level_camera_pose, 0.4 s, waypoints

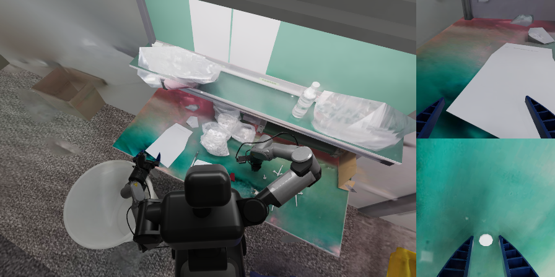R 268 1216 460, 0 100 0, 2 0 100, 31. L -381 1164 537, 19 29 94, 98 0 -20, 102. Camera 1233, -1 88 48, 100 2 0
R567804365500600500502500600031 L405791384519529594598500480102

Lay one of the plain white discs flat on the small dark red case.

R567805365500600500502500600030
